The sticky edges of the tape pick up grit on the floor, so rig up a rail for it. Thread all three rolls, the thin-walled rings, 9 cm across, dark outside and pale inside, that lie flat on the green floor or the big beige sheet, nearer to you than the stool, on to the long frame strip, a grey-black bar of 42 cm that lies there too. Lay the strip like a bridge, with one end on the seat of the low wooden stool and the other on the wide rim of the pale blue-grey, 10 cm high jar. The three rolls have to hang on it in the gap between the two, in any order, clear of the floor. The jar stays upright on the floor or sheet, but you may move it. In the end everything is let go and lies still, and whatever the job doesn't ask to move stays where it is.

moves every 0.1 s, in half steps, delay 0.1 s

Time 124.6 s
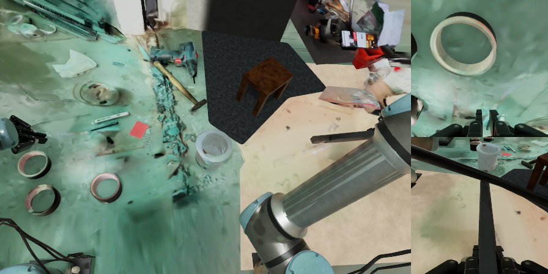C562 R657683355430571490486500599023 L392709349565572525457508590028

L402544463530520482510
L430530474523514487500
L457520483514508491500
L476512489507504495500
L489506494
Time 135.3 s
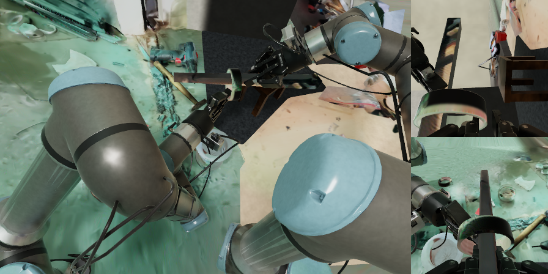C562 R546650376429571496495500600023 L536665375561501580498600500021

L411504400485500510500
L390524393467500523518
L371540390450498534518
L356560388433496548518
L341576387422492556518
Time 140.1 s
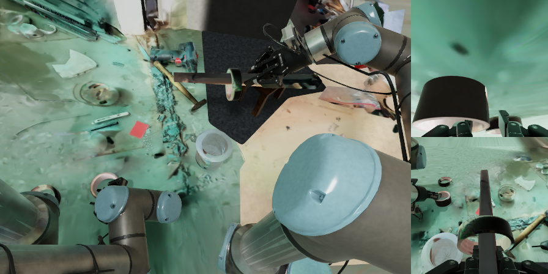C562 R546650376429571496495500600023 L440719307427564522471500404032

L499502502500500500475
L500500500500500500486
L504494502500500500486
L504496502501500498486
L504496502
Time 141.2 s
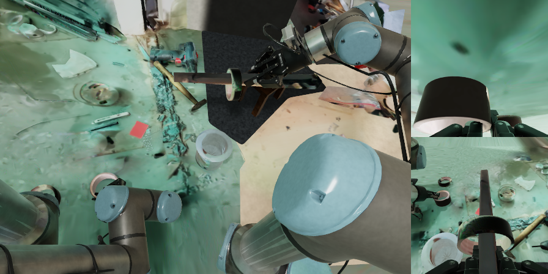C562 R546650376429571496495500600023 L440719307427565522471500404013

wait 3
L501490498
L501480498
L504448505499500497490
L506420510498500492490
L521408536495500468490
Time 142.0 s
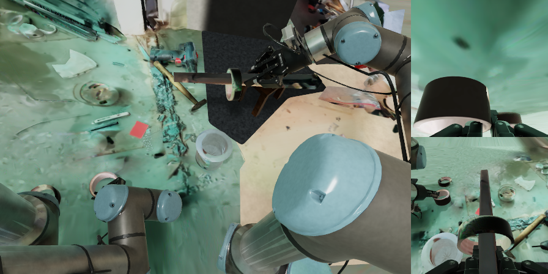C562 R546650376429571496495500600023 L440715307427565522471500404013

L535404562492500443490
L548408587491504420490
L558412606490506404490
L564414621498510394490
L568412627507516390490
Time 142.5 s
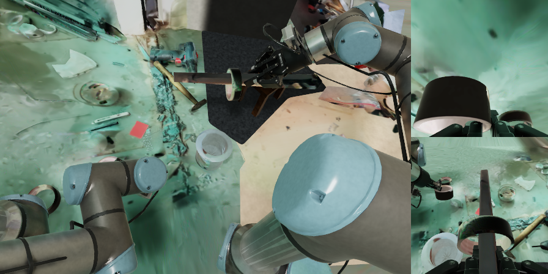C562 R546650376429571496495500600023 L447702318455588518471505404013

L568410635520520391490
L570408635533524393490
L567410636545528399490
L567408634556530405490
L563410632569530414490
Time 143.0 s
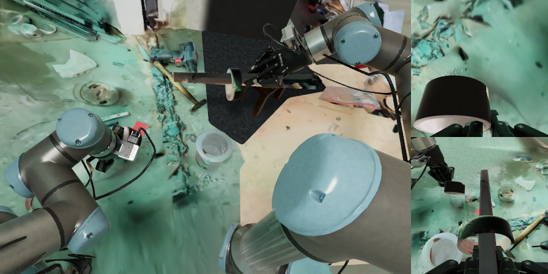C562 R546650376429571496495500600023 L459690338512594532472534410012

L561410628578530422490
L558412624589528432490
L557412622598524437490
L555412621606522446490
L555410621615518451490
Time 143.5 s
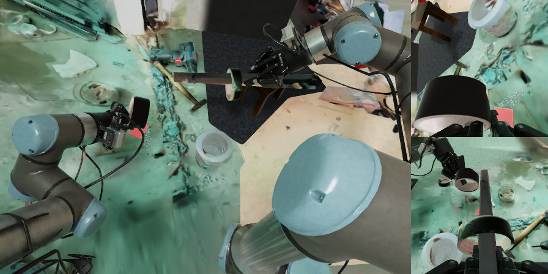C562 R546650376429571496495500600023 L468678356547566559480572434012

L556410619623514457490
L555410618628512460490
L547420603618508466490
L539432584605506470490
L525454559582504478490
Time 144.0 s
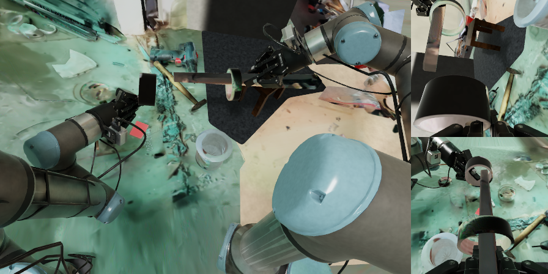C562 R546650376429571496495500600023 L476667372559524577493597476012

L513472534556502485490
L504488514532500492490
L502496505515500497490
L499500502507500499490
hold
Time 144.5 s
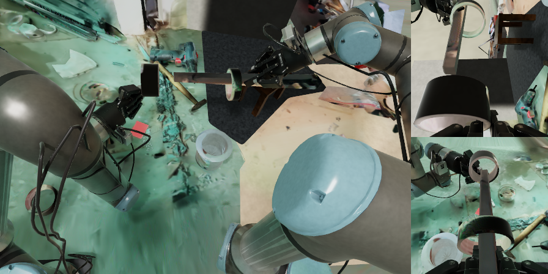C562 R546650376429571496495500600023 L477663376560501580499600500012

hold
hold
hold
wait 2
L507500499
L513500498
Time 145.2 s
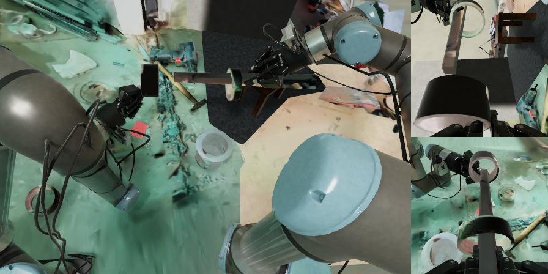C562 R546650376429571496495500600023 L477664376560501580499600500012

L527498496
L541496495
L561496496
L579496497
L600496499
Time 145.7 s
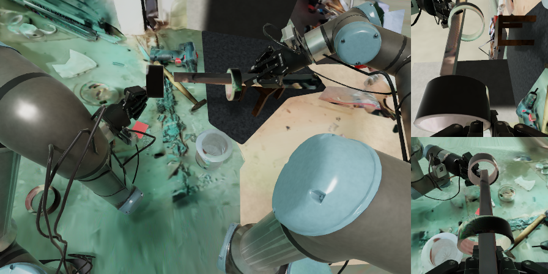C562 R546650376429571496495500600023 L482664376560501580498600500012

L616496504
L629496506
L636496505
L639498507
L640500505
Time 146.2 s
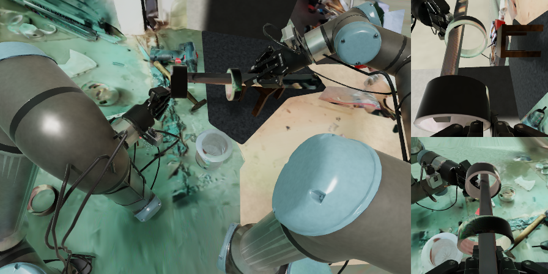C562 R546650376429571496495500600023 L499663376560501580498600500012

L638500506
L633502506
L616504504
L600506504
L574508501
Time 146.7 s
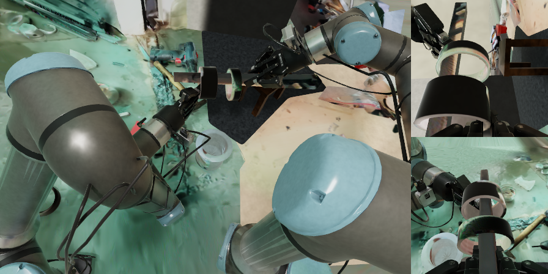C562 R546650376429571496495500600023 L520663377560501580498600500012

L554506502
L534506500
L521504500
L512504499500500500514
L507504499500500500511
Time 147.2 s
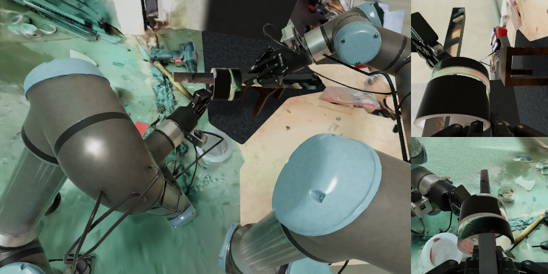C562 R546650376429571496495500600023 L526664377560501580498600500012

L504504500500500500511
L503502499500500500511
L500502500500500500506
hold
hold
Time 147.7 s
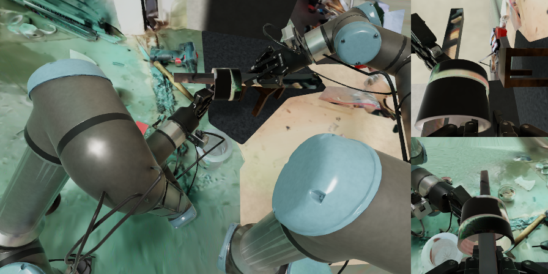C562 R546650376429571496495500600023 L527665377560501580498600500023

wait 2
L491498491
L485498481
L466496457
L450492432
L426498415493498505500
L407506402485496508500
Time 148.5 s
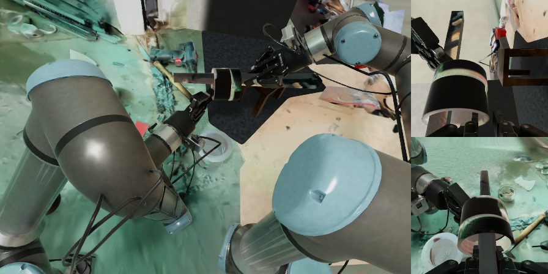C562 R546650376429571496495500600023 L522664372560501580498600500023

L379526403465490518515
L360544406447484526515
L340564409429478535515
L327576412419472540515
L358566430434476535500
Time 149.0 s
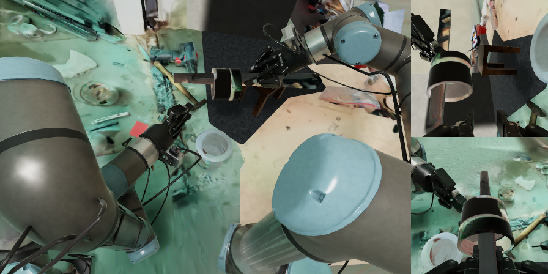C562 R546650376429571496495500600023 L504670358553528580487596475038

L358568430434472535500
L388554446449478527500
L381558443445474530500
L403546452458478523500
L386554441451470528500
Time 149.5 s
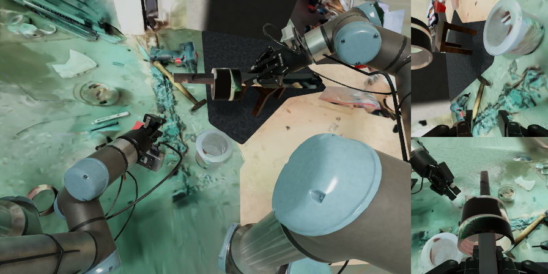C562 R546650376429571496495500600023 L485679349536560572478580445038

L407542452461476522500
L386552438450466530500
L365558425444458536500
L343566411436450543500
L326570397433442548500
